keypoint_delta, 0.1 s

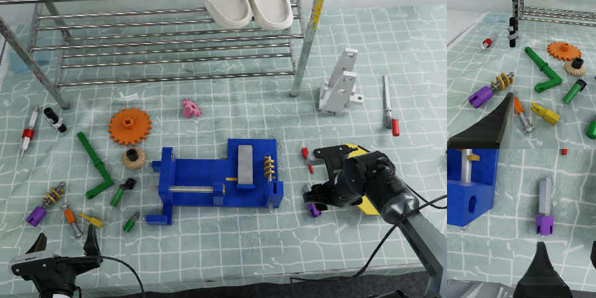R 227 803 253, -3 100 7, 99 1 17, 48. L -324 765 168, -14 35 92, 98 -4 17, 95. Camera 899, -1 90 43, 100 1 0

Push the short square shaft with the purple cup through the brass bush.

R491509514510500477498500476
